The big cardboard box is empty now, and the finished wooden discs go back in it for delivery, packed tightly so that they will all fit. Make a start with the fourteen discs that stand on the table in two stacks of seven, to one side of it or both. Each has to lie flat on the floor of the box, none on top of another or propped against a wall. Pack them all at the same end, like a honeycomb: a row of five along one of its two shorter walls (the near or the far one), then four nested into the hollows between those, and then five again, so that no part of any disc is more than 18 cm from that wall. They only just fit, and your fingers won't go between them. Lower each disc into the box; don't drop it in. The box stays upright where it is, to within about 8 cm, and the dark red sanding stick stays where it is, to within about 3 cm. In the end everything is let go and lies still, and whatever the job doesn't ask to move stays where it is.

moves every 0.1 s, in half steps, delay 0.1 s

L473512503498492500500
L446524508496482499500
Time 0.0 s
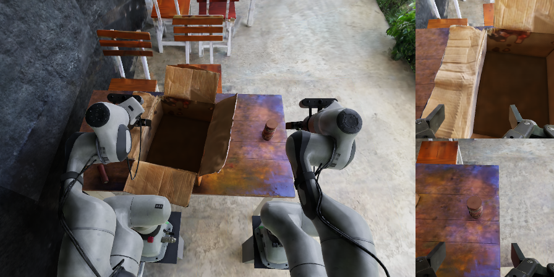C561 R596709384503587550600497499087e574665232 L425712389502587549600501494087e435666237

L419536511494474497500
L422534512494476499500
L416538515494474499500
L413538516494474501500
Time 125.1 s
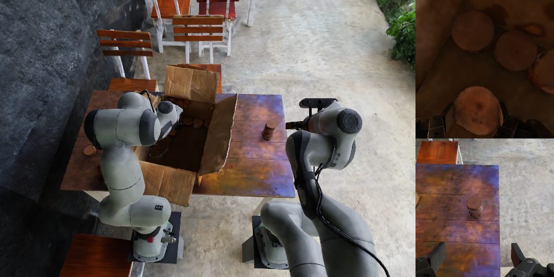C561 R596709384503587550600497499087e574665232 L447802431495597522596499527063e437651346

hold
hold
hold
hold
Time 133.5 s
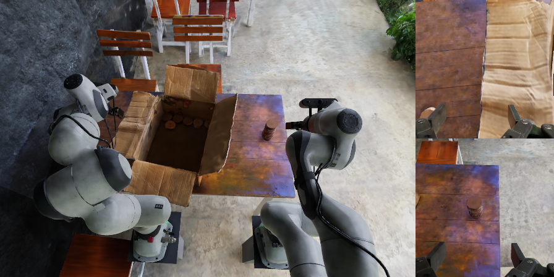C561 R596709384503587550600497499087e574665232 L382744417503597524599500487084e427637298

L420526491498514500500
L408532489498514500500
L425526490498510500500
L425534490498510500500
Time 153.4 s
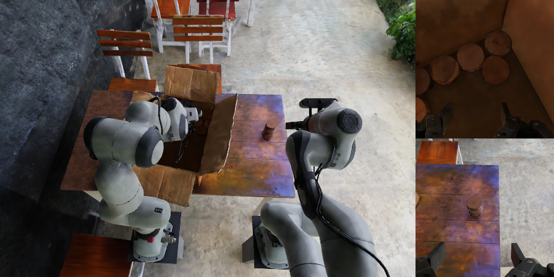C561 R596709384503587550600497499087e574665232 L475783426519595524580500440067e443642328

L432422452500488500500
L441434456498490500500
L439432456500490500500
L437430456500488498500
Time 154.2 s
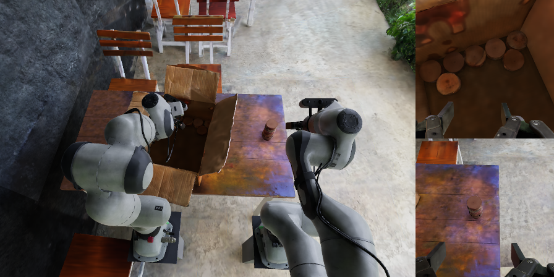C561 R596709384503587550600497499087e574665232 L457764421517594530586501449067e439637305

L430430452503484496500
L441442456500488498500
L440440454502486498500
L438440454502486498500
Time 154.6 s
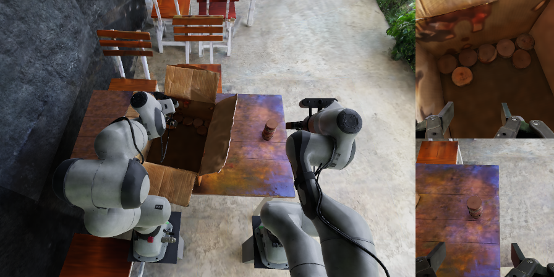C561 R596709384503587550600497499087e574665232 L450757419516593532589500454067e438637296

L428436452502484498500
L441448454500486500500
L438446454502486500500
L436444453502484500500
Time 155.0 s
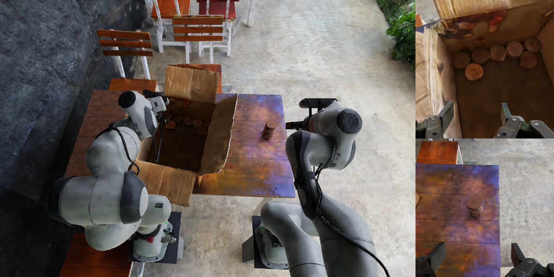C561 R596709384503587550600497499087e574665232 L440748417515592536592500461067e438638286

L426440451502480498500
L441450454500482498500
R497520516494502501500 L440448454500482498507
R494538531489506502500 L438448452502482498507
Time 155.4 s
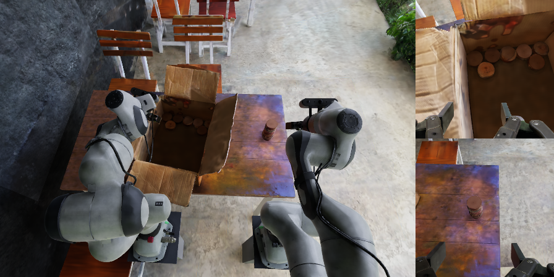C561 R596709384503587550600497499087e574664233 L431742415514591539594500466067e439639279

R491556547483508503500 L428444452502480498507
R491550547485508503500 L443454455500482500500
R490552555485508503500 L441454454500482500507
R489550559483508505500 L439450456500480498507
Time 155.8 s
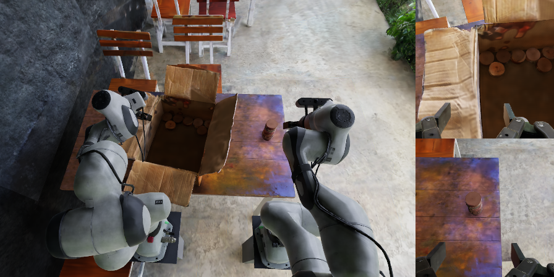C561 R596718387504590543600497496087e575658240 L421734412511590543596501474074e441642272

R486550564483510505500 L429444454502480498507
R487538557487508506500 L443452459500482498500
R485540560485508505500 L440450460500484498506
R482544562485510505500 L438448462500484498506
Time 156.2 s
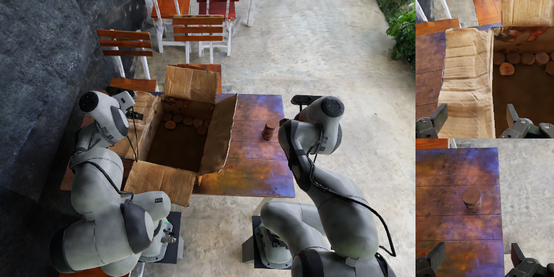C561 R595725393505593536600497493087e576649251 L411727409508588546598501481081e443644267

R481550566482510507500 L426442460500482498505
R483542558487508506500 L442452465500484498500
R485546560486510508500 L438454462500484498500
R484550564484510507500 L434454461498486498500
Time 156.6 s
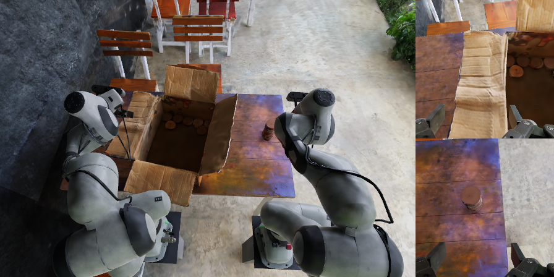C561 R594732399505596529599498490087e577643264 L401721406506587549599501487087e444645265

R481552566484510507500 L428454460498486498500
R483544558487510506500 L438460462498488498500
R485540556489508506500 L444468465498492500500
R486536550489508506500 L451478466
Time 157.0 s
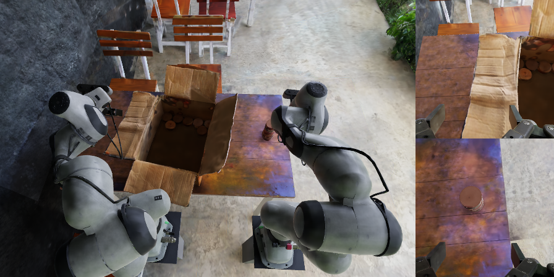C561 R593739405504598522599498487087e578639276 L391715404503586551600500494087e445646264

R487530546491508504500 L455484467
R488526541493508505500 L459486468
R487522536493506505500 L465490471494500499500
R490518531495506505500 L470492474494500499500
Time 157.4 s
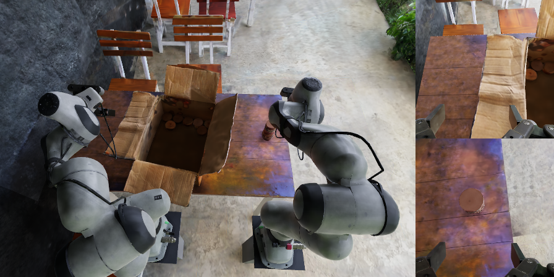C561 R592744409504598517599499485087e579637285 L386713402503586551600500494087e444646264

R490516529495506503500 L474494477494502499500
R489514524495506503500 L474496477494502501500
R489514524495506503500 L474496479492500500500
R490514522495506503500 L474498479492500500500
